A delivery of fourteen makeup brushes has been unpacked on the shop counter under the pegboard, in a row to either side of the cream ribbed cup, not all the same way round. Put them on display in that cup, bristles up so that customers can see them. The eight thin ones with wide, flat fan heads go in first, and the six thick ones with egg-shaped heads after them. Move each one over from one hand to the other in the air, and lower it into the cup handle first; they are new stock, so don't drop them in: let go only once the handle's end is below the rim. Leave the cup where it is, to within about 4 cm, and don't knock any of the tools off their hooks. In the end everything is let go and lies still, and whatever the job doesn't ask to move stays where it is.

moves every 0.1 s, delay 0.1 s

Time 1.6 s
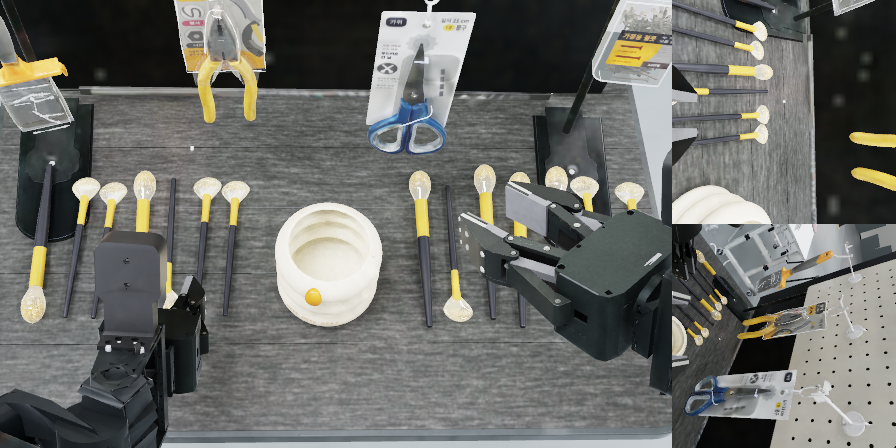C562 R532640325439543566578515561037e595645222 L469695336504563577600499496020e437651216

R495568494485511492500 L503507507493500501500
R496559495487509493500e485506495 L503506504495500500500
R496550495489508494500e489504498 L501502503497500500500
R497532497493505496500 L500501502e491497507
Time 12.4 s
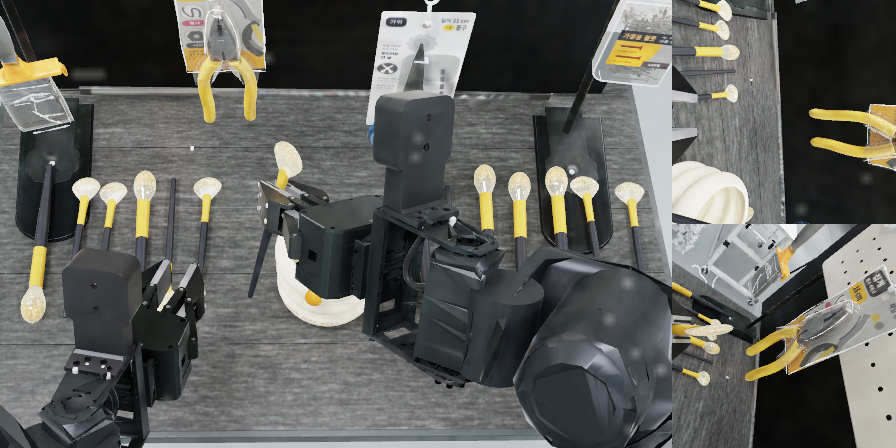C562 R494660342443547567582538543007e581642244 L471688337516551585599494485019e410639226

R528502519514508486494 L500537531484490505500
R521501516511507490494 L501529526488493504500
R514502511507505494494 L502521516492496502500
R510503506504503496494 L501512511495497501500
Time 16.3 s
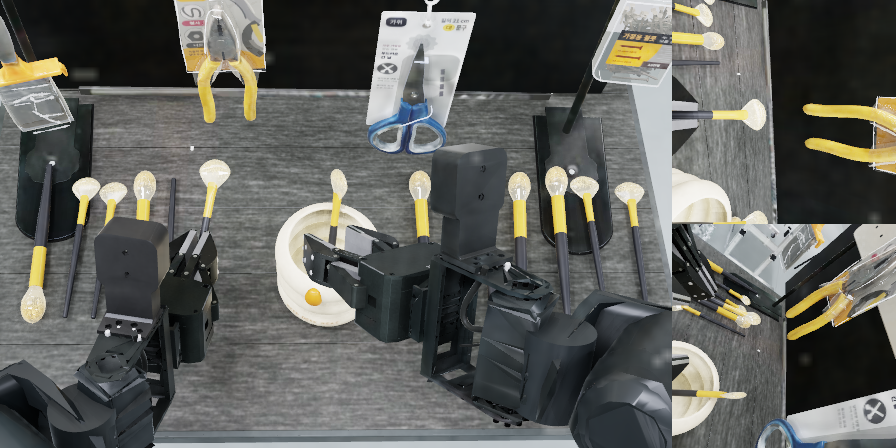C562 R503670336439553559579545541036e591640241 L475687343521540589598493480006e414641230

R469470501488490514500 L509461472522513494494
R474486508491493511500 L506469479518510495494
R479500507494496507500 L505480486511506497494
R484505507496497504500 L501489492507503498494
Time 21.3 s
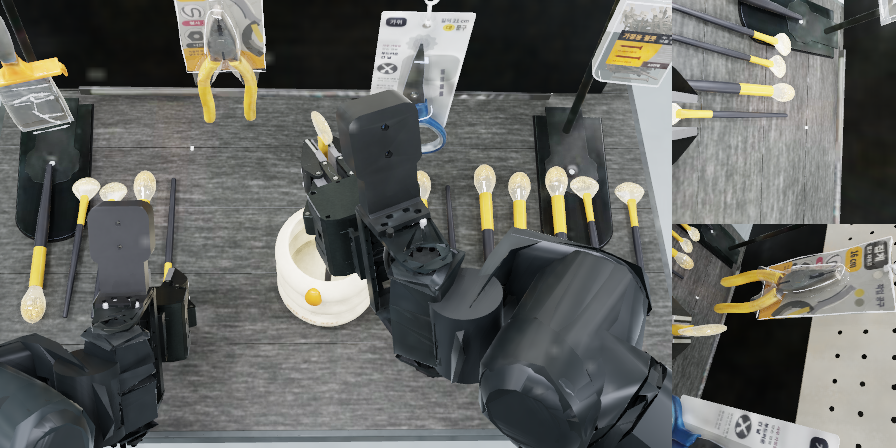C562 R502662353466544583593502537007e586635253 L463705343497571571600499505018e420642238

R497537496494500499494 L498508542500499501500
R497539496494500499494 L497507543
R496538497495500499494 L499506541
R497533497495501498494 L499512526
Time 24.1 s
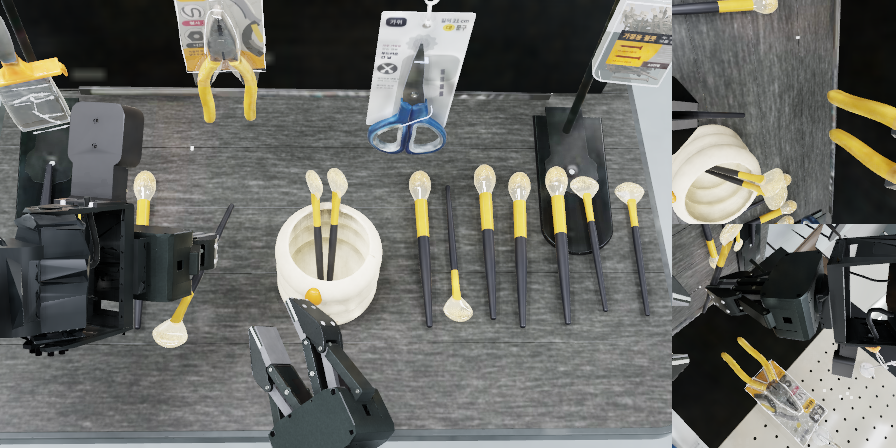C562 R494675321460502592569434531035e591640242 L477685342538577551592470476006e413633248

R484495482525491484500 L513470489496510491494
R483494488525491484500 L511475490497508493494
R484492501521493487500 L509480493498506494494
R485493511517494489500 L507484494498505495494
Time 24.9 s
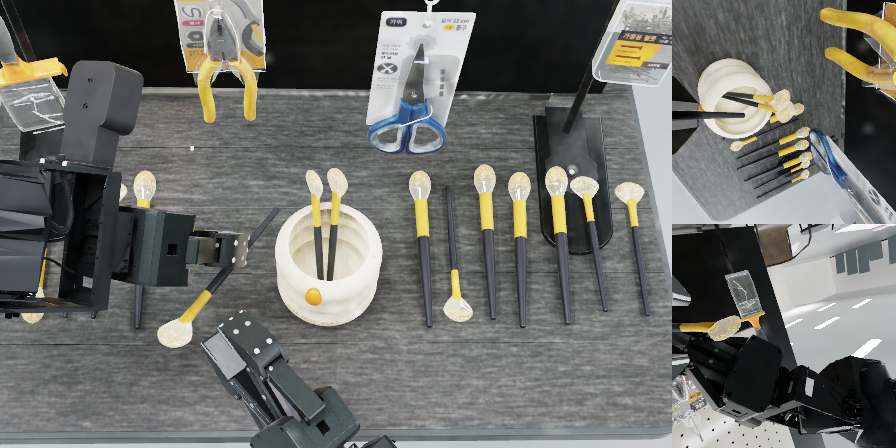C562 R483670316439472574538407496035e583637252 L485669334560572533579451463006e410627252

hold
hold
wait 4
R496499505500500500487
R492498510500499500487
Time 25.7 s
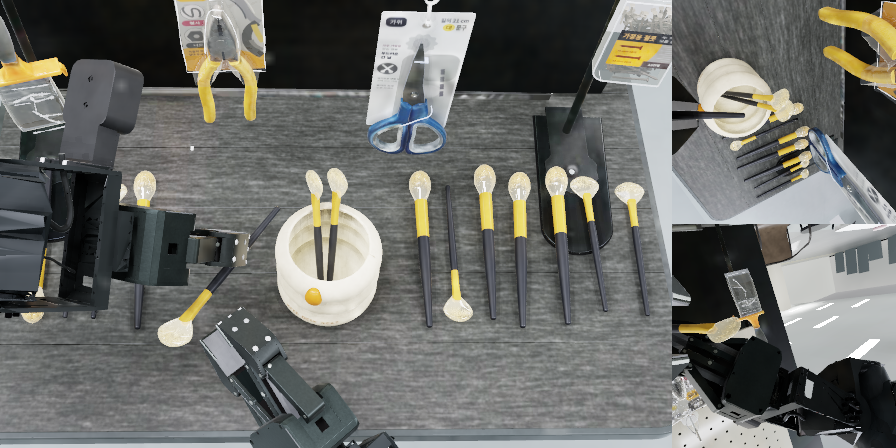C562 R482670317439471574537407495034e582637252 L485669334561572533579451462006e410627252

R488496515500499500491
R486495518
R489495514
R493496509
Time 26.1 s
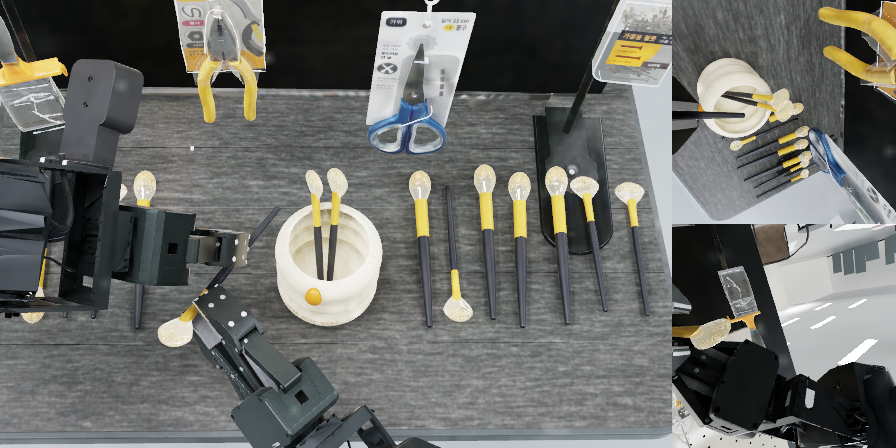C562 R478669321438471573537407495024e579636254 L485669334561572533579451462006e410627252

R497499505500500500476
R499500502500500500476
R500500501499500500487
R501500501499501500493
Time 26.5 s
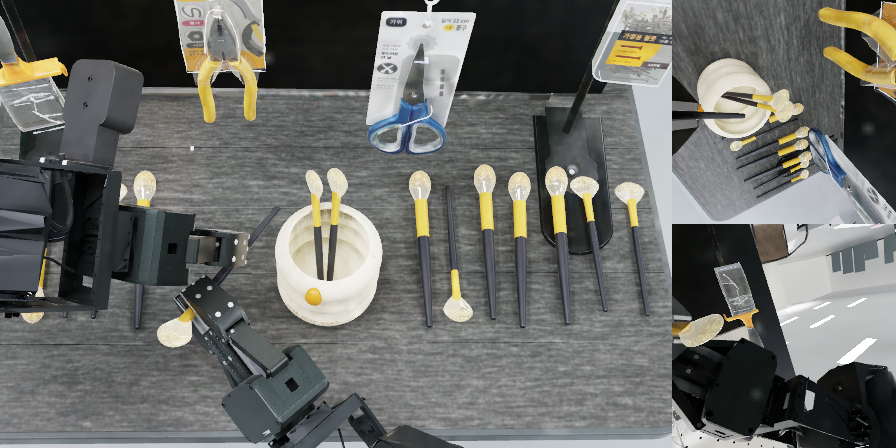C562 R476667323438470572538408495007e577636256 L485669334560572533579451462006e410627252

R501501501499501500493
R501501501500500500493
L500500500500500499514
L500500500500500499514
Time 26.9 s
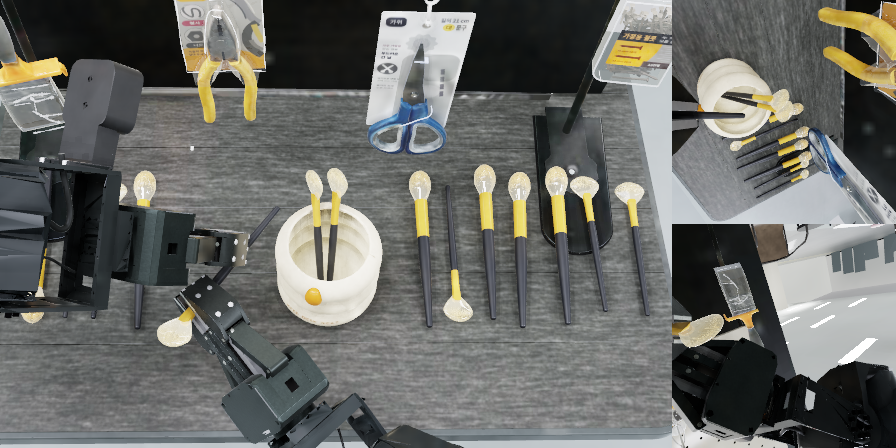C562 R476667323438471573538408495007e577636255 L485669334561572533579451462007e410627252

L500500500500500500511
hold
hold
hold
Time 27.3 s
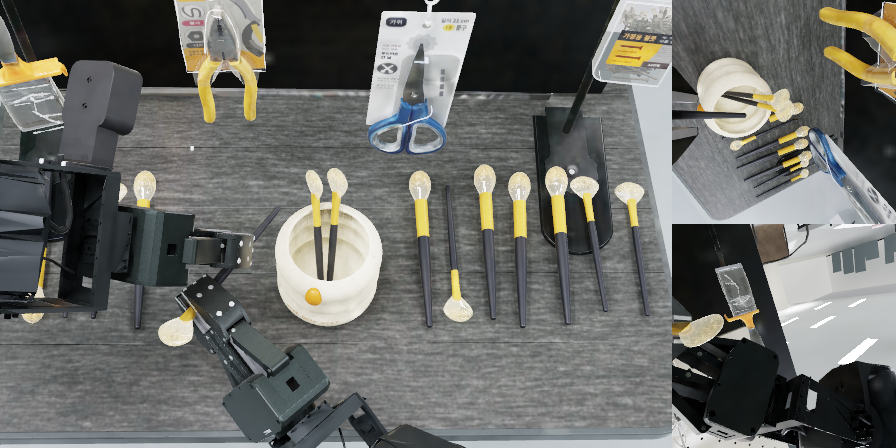C562 R477668324438471573538408495007e577636255 L485669334561572533579451462018e410627252

hold
L498494502
L496490504
R503498500497501502493 L491481510
R507496500493502504493 L488475513
R516491500486504510493 L483480515502498502500
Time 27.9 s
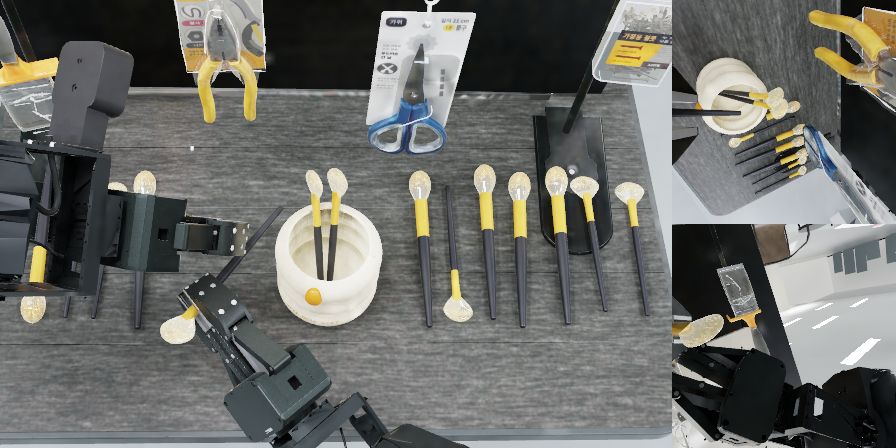C562 R477667324439472574539408497007e578636255 L484664335561572532578451462018e409626254

R523488500481505514493 L480491513503496504500
R527485500477505517493 L474511507504493507500
R529484500475506518493e531504478 L471523505506490509500
R529484503475507519493e527504477 L470538499506489511500
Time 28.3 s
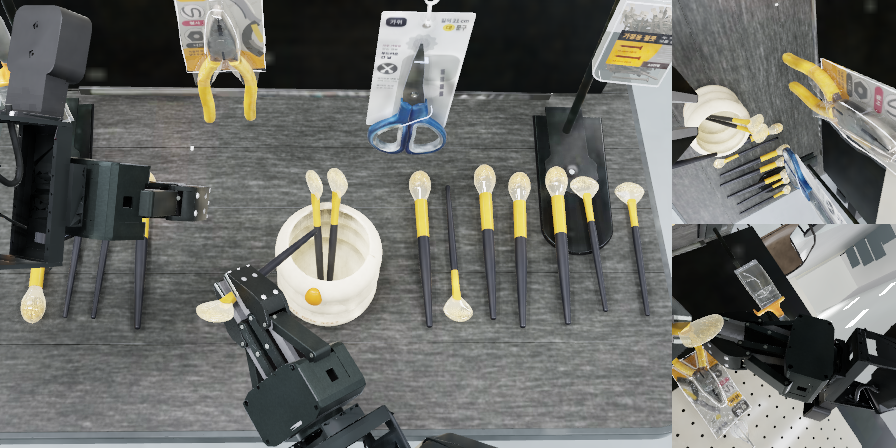C562 R487663325449484585557420519007e588636251 L475662341553574542585459466018e406624253

R528487506475507519493 L470544497506489511500
R524489514475507518493 L470547497506489511500
R521491521476507518493 L471547498506489511500
R517494530476507518493 L473547499506490511500
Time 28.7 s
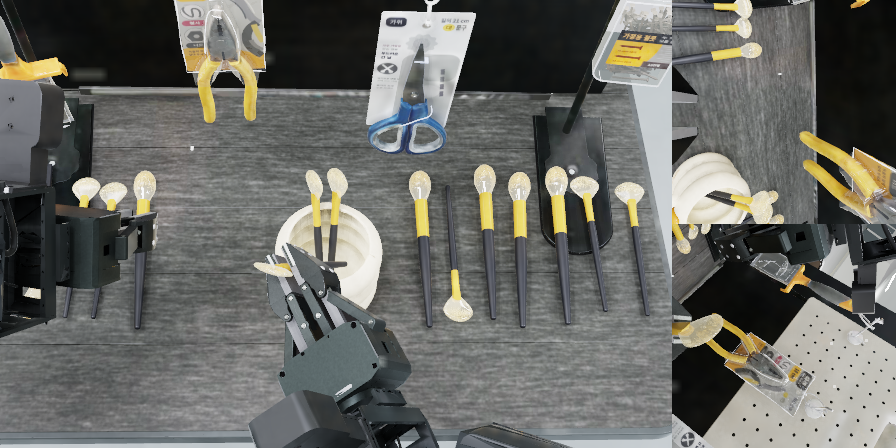C562 R497659329459506591577449538007e596636245 L461678343532575557595477478018e404629243

R515497535476507518493 L474548501505490510500
R513496538477507518493 L477545504504490509500
R512499539477507517493 L479541506504491509500
R510498534481506514493 L484533506503493507500
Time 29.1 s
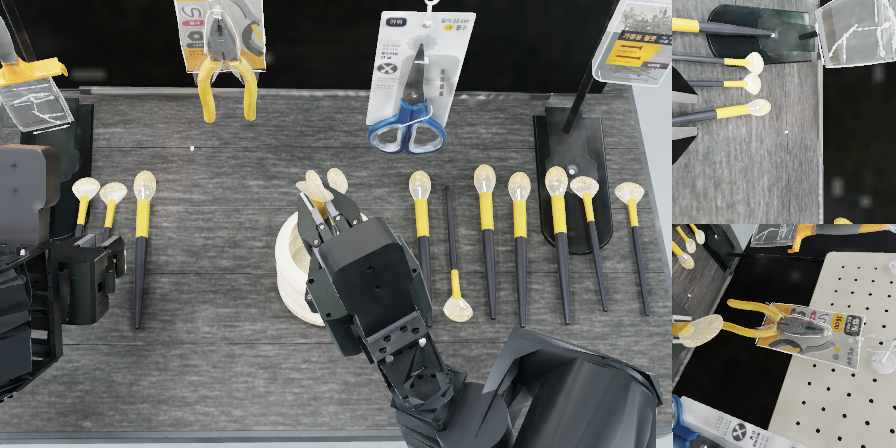C562 R502660342463529588589486543007e594636246 L450694346512573568599492491018e406633237

R508496529486505512493 L487527505502495505500
R506498519491503508493 L492518504501497503500
R504498513494502504493 L496512502501498502500
R501499505497501502493 L499505501
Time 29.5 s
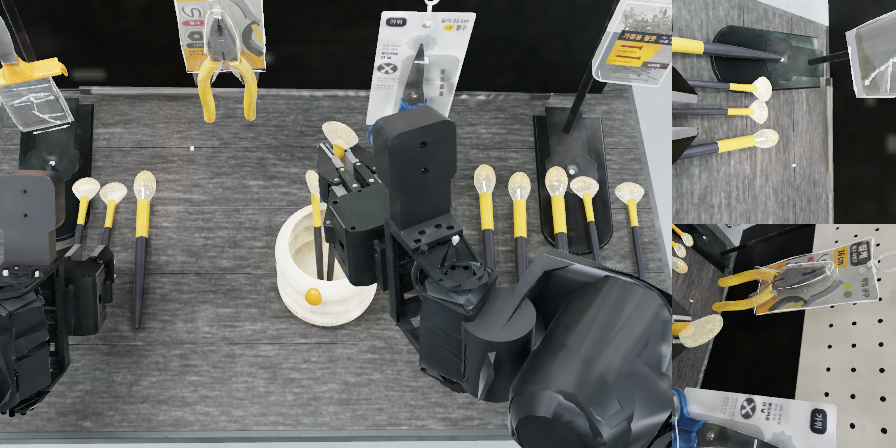C562 R505660351462539584592506538007e591636249 L445703348503571570600499497018e410636237

R500497502e496503499 L500503499
R500500500 L500502498
L500502499
L500502499
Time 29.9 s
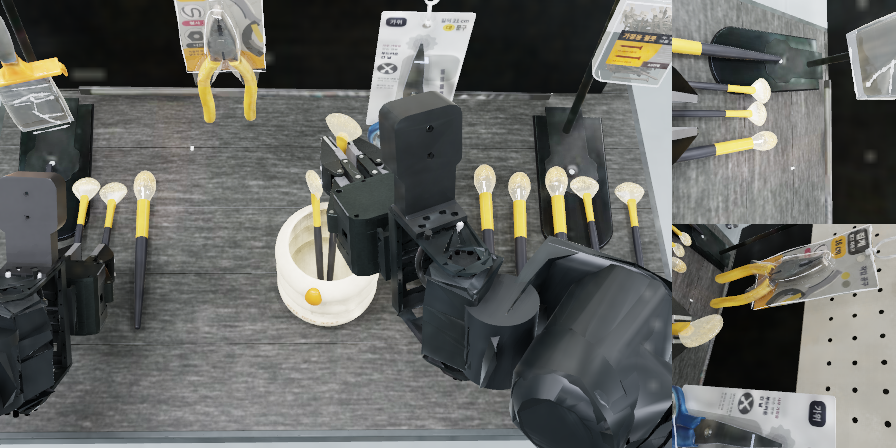C562 R506660353463541583592509537007e590636250 L445704348502570571600500498018e411637237

hold
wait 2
R500508500499500500493 L500502503
R500516499498500500493 L500504508
R501529498496500500493 L501508516
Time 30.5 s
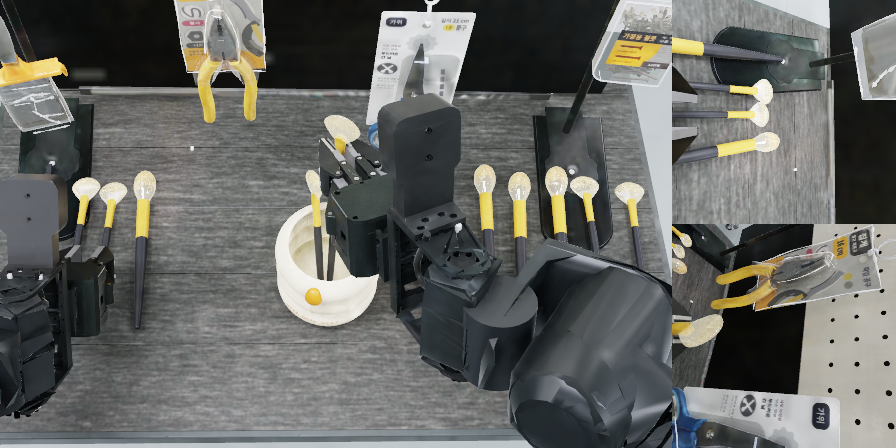C562 R505661352462541583592509537007e589636249 L445705349502570571600500498018e412637238

R500537498495500500493 L501510522
R501540498495500500493 L501513518
R501539497495500500493 L501514513
R502533498495500500493 L501514506
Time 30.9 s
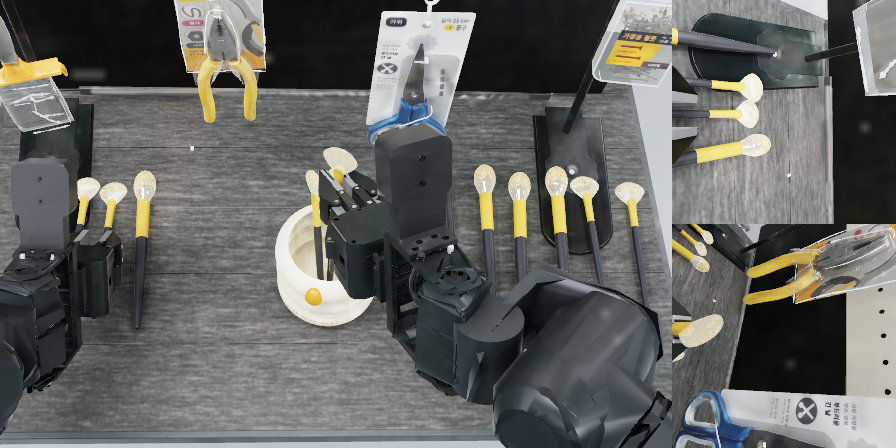C562 R505674352462546580592512537007e587638248 L445710355502570571600500498018e417638243

R501527498496500500493 L501512502
R501517499 L500508501
R500513498 L500505500
R500506499499500500530 L500501501500500500481
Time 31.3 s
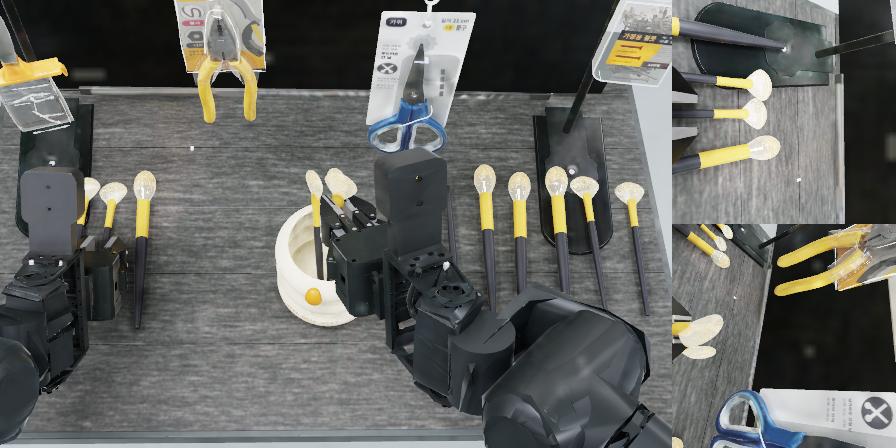C562 R506683351462549578592514536007e585639247 L445715356502570571600500498018e420638245

R500504500499500500530 L500501501499500500481
R500502500499500500524 L501501500499500500490
R501501501499500500508 L501501499500500500494
L501501499500500500494
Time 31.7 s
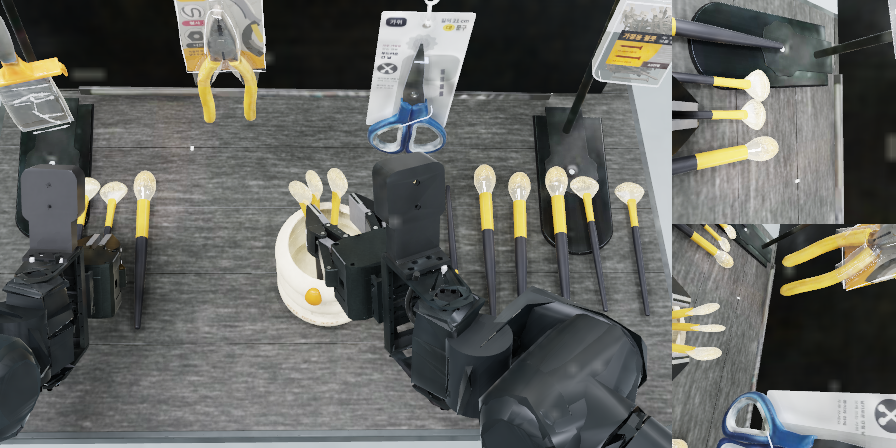C562 R505685351461550578592514536035e584640247 L445715357501570571600500498006e420638246

L501501499499500500494
hold
hold
R504497493 L500492496
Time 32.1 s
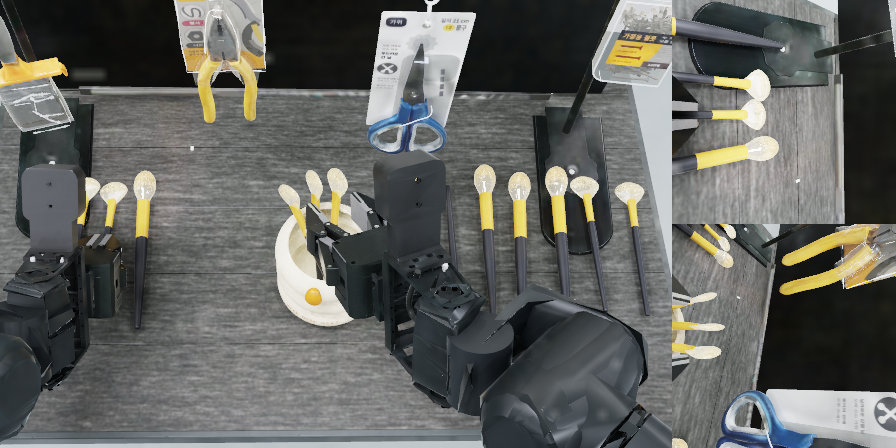C562 R506685351462550578592514536036e585640247 L445715357501571571600500498006e419638245

R507495487 L500484493
R509490479499500501500 L505470488506502498494
R509487473498499502500 L512461482510505497494
R498475475493495508500 L524459471515508496494
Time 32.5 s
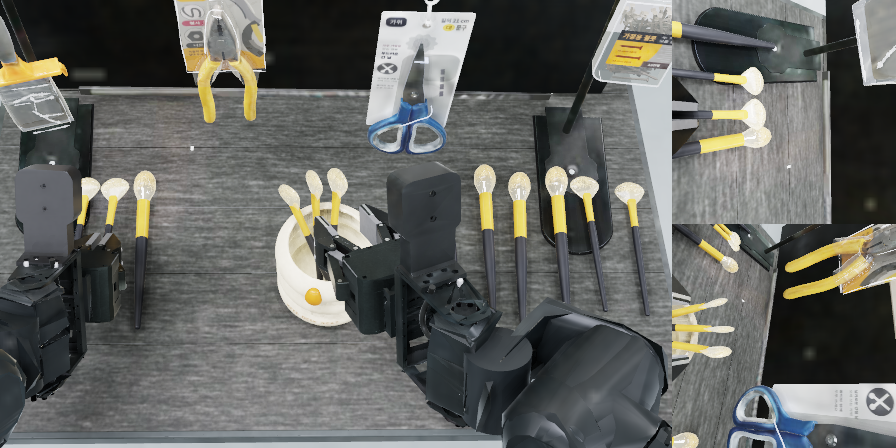C562 R508681345461550577592516537036e589639244 L448707352504568574600498496006e414638240

R488466477488491514500 L532456468520510494494
R480455486486489518500 L539458467522512493494
R477454491484489519500 L540458470523513493494e494502464
R476459497486490517500 L540459474523513493494e501504471
